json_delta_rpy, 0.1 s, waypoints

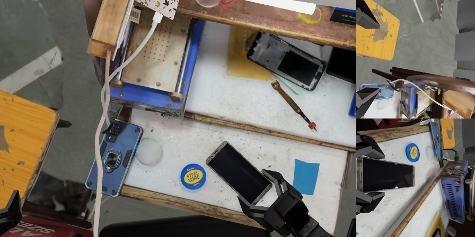R 204 -155 13, 63 51 -59, 65 -76 5, 70. L 252 333 229, 78 -20 -60, -24 -97 2, 107. Camera 196 13 995, 18 -2 -98, -10 -100 0

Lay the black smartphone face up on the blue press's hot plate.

{"right": {"position": {"x": 0.1, "y": 0.8, "z": 22.1}, "rotation": {"roll": 0.0, "pitch": -0.2, "yaw": -0.1}, "grip": 0.27}}
